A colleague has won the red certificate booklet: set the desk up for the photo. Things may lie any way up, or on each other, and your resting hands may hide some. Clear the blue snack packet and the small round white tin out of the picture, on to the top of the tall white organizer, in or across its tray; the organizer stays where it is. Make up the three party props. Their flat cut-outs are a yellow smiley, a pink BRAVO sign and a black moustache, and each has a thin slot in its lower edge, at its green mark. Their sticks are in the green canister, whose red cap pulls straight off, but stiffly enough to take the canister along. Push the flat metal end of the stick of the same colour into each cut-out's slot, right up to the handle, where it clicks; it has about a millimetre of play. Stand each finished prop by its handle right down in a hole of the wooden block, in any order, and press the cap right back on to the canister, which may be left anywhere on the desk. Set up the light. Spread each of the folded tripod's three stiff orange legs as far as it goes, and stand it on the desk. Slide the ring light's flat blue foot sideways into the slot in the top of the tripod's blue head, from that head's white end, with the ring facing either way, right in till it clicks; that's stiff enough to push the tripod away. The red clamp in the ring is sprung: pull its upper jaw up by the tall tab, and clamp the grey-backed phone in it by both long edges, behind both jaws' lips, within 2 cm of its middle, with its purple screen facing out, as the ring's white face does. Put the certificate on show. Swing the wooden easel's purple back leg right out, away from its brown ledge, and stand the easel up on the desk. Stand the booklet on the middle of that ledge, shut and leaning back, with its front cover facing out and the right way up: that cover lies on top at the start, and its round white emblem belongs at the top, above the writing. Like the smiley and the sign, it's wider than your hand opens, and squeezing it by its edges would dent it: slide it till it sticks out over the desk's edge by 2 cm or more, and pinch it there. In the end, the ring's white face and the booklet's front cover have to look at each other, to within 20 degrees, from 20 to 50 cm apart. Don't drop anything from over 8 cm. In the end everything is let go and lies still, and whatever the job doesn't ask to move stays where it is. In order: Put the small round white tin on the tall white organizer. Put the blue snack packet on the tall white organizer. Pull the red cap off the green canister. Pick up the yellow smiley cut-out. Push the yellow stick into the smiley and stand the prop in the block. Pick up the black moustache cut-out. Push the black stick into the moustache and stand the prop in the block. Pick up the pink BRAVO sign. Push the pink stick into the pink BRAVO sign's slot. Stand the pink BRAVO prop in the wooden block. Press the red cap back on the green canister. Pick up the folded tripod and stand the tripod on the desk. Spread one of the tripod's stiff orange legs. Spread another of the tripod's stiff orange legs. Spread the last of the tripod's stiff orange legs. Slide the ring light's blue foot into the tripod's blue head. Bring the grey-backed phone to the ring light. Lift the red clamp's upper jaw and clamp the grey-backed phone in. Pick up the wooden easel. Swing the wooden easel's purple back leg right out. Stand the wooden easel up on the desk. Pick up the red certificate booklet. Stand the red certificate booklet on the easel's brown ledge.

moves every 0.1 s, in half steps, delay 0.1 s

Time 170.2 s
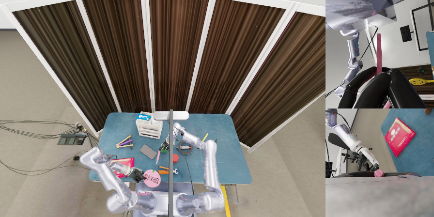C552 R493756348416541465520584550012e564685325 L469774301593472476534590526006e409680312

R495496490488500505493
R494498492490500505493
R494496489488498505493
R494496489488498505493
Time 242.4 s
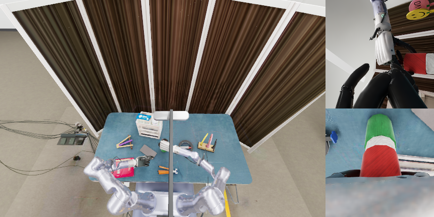C552 R503787376498585552400497502061e593741298 L477783342580450533533583544034e402707307

R504512498
R504510496
R504510496
R504510496
R504510496
R504510496
R504510496
R504510496
R503510497
R503510497
R504510496
R504510496
R503500497
R501490499
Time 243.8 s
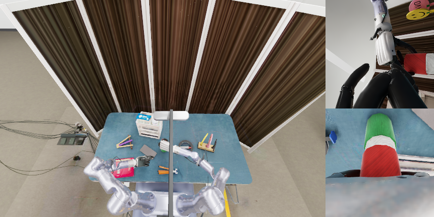C552 R503787376498586551400496502061e593742298 L477783342580450533533583544034e402707307

R501478501
R501474499
R501486499
R500496500
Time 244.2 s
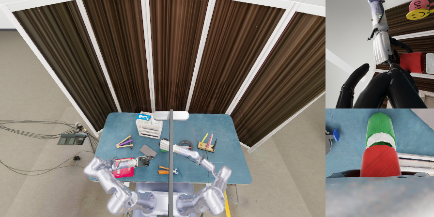C552 R504784376499586551400497502061e595738299 L477783342580450533533583544034e402707307

hold
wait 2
R502498513484500499490
R501498525467500500490
R502498531474500499490
